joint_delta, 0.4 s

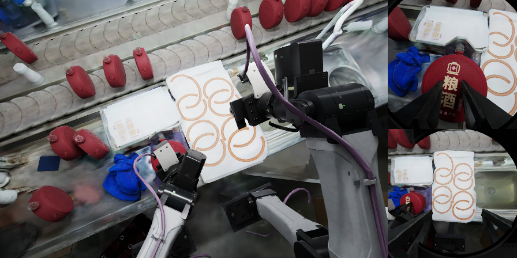R joints -12 75 91 -78 -7 -12, 282 -217 325, 47 2 -88, 3 -100 -1, 90. L joints -45 75 41 -30 -34 -49, 264 45 134, 65 13 -75, 20 -98 0, 33. Camera 151 -3 764, 27 -11 -96, -39 -92 0

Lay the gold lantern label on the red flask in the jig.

L500500500500501500517
